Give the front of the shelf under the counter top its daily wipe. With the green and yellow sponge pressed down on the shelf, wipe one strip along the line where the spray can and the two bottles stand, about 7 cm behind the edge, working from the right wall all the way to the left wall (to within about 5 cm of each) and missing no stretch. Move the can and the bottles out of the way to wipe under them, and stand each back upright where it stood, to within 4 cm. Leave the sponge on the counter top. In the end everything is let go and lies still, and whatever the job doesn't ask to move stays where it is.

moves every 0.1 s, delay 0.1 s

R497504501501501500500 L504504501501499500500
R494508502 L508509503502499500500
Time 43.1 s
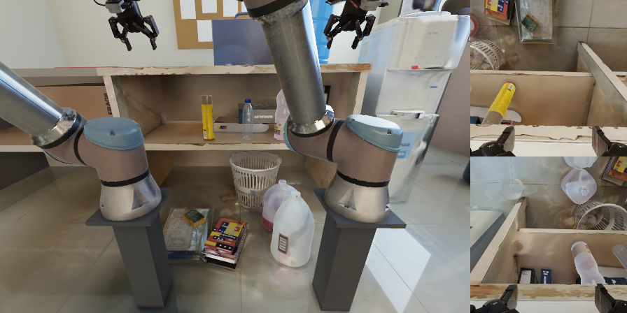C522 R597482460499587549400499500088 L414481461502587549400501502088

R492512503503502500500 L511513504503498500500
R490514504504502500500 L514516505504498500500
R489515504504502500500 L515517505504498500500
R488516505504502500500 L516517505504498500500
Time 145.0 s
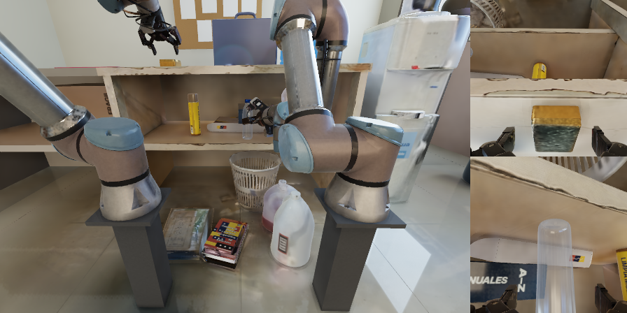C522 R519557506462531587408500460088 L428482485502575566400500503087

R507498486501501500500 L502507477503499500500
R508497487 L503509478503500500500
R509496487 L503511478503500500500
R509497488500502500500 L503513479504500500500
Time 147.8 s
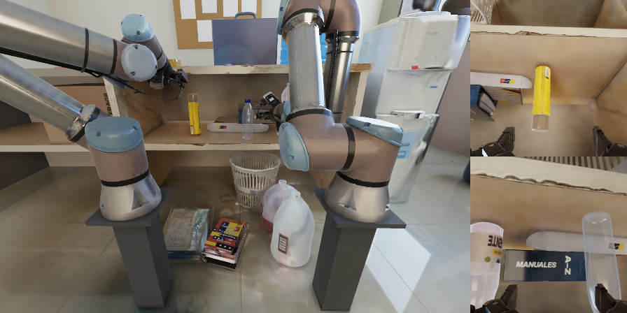C522 R540550499485526595401500484088 L434514475500553585400500500087

R514494506501505500500 L503523511505498500500
R515494506501505500500 L503523511505498501500
R514494506501505500500 L502523511505498501500
R514494506501505500500 L502522512505498501500
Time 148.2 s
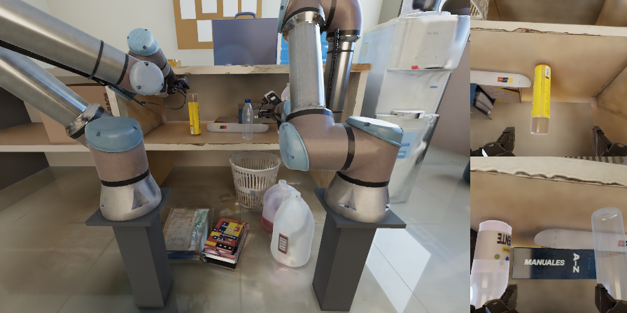C522 R543548501489526596401500488088 L435519478499549587400500499087

R514494507502505500500 L502521513505498500500
R513494508502505500500 L502521514505498500500
R513494508501505500500 L502520514504498500500
R513494508501505500500 L502520515504498500500
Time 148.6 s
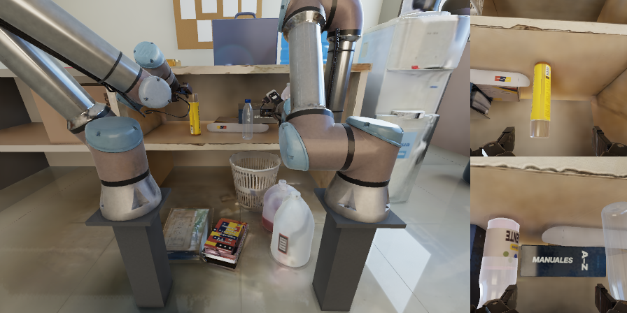C522 R546547502493525597400500492088 L436524481498545589400500497087

R513495508501505500500 L502520515504498500500
R513494509501505500500 L502520515504498501500
R513495509501504500500 L502520514504498501500
R512495509501504500500 L502519515504498501500
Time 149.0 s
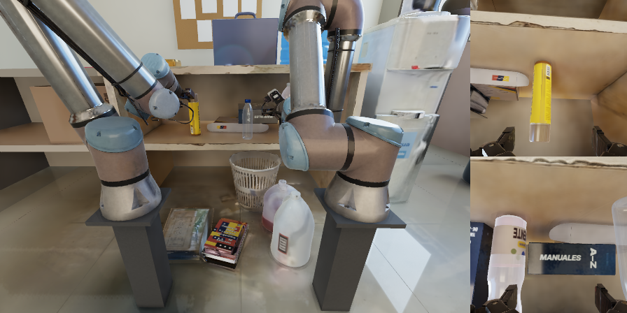C522 R549546504497524597400500496088 L437529485496542590400500496087

R512495509501504501500 L502518516504498500500
R512495510501504501500 L502517517503498500500
R512495510501504500500 L502516518503498500500
R512495510501504500500 L503516519503498500500
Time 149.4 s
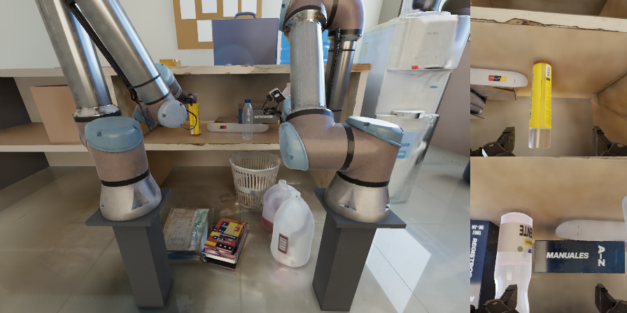C522 R552545506500523597400500500088 L437533489495540592400500494087

R512495510501504500500 L503516519503498500500
R512495510501504500500 L503516519503498500500
R512495510501504500500 L503515519503498500500
R512495510501504500500 L503515519503498500500
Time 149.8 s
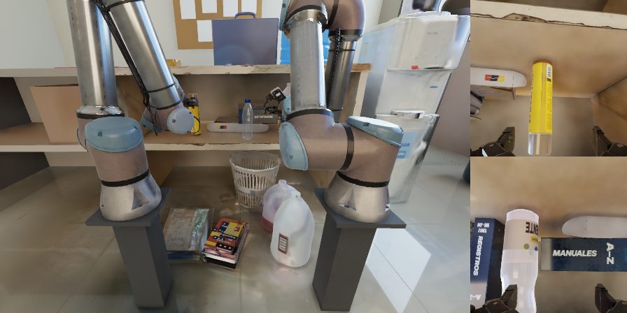C522 R555544509503523597400500503088 L438537493493537592400500493087

R512495510501504500500 L503514520502498500500
R512494510501504500500 L504513520
R512494510501504500500 L504513520502498500500
R512494510501504500500 L504512521
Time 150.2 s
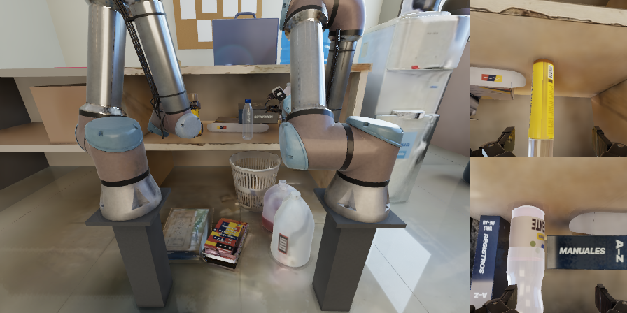C522 R558543511506522597400500506088 L439540498492536593400500491087

R512495510501504500500 L504512521
R512495510501504500500 L503512521502498500500
R512495510501504500500 L503512521
R512495510501504500500 L503512521501498501500
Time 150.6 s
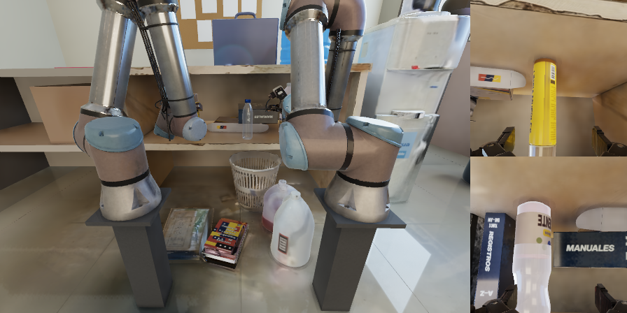C522 R560543513509521597400500509088 L440543502491535593401500490087

R511495509501504500500 L503512520501498501500
R511495509501504500500 L503512520
R510496508501504500500 L503511518501498500500
R509496508500503500500 L503510517
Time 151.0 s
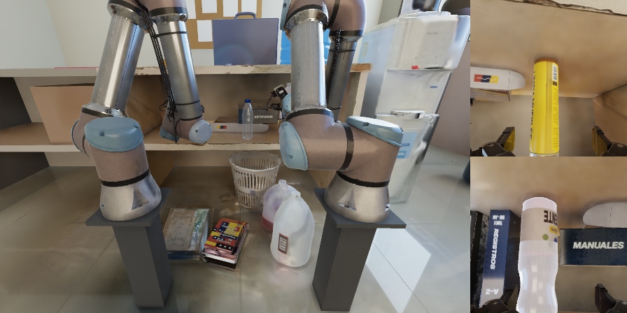C522 R563541516512520597401500513088 L441546508489534594401500488087

R509497507 L502509515
R508497507500502500500 L502508514501499500500
R507496506 L502507512
R506496505501502500500 L502506511
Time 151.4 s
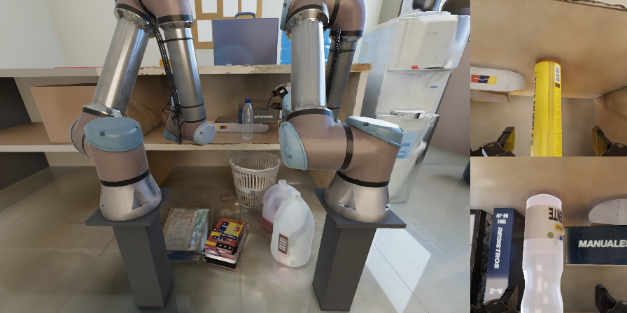C522 R565541518514520597401500515088 L442548512488533594401500487087

R506497505 L501506510501499500500
R505497504501502500500 L501505509
R505498504 L501505508
R504499503 L501504507
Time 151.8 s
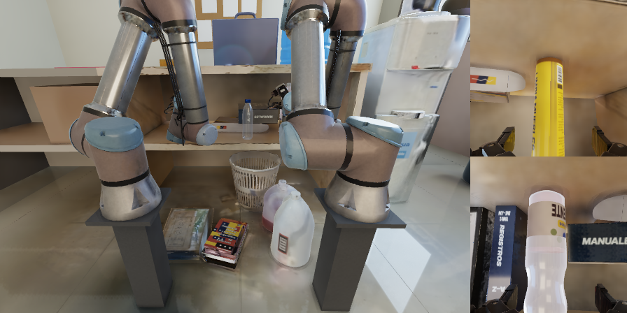C522 R566540519516519597401500516088 L443549514487532594401500487087

R504499503500502500500 L500504507
R504499503 L500503506501499500500
R503499502 L500503505
R502499502 L500503504
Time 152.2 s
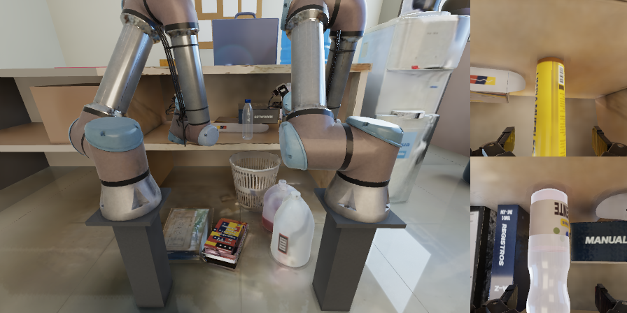C522 R568540520517519597402500517088 L443550516487532594401500486087

R501499502 L500502504
R501499502 L500502503
R501499502 L499502503
R502499502 L499502503
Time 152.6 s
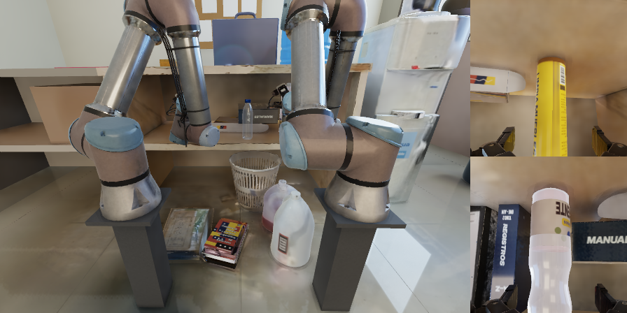C522 R568540520518519596402500518088 L443551517487531594401500486087

R502499502500501500500 L499502504
R502499502 L500502504
R502499501 L500503504
R502499501 L500503503
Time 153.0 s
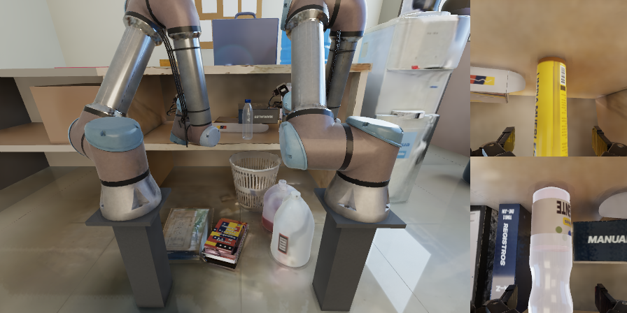C522 R568540521518519596402500518088 L443551518487531594401500486087

R502499501 L500503503
R502499502 L500502503
R502498502500501500500 L500502503501499500500
R501498501 L500502502
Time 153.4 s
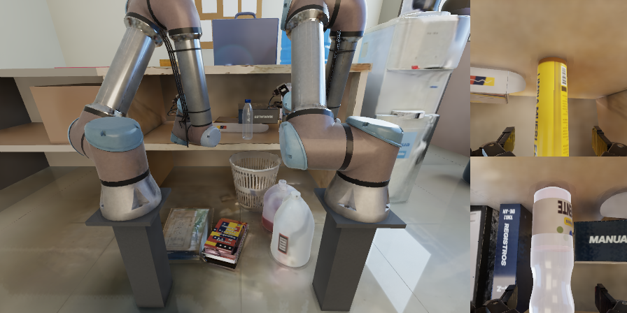C522 R569540521518520596402501519088 L444552519487531594401500486087

L499501502
hold
hold
hold
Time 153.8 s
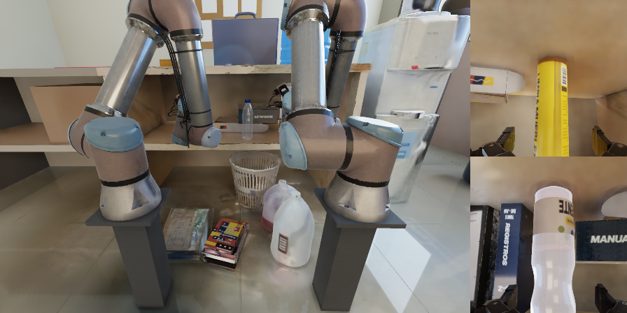C522 R569540521519520596402501520088 L444552519486531594401500485087

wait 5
R502502506 L499501505
R503503512 L497502511
R504504518 L496503517
R505506521 L496504520
R505506523 L495505522
